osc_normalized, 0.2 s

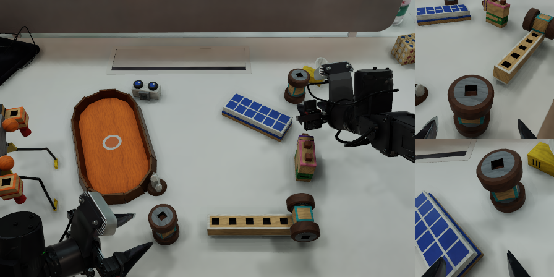R 557 -216 82, 73 37 -58, 32 -93 -19, 50. L 262 135 97, 54 -77 -36, -80 -59 8, 64. Camera -1 3 698, 61 1 -79, 0 -100 -2

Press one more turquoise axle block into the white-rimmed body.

[0.176, -0.035, -0.109, -0.033, -0.242, 0.043, -0.13, -0.005, 0.004, -0.193, -0.023, -0.021, -0.001, -0.44]
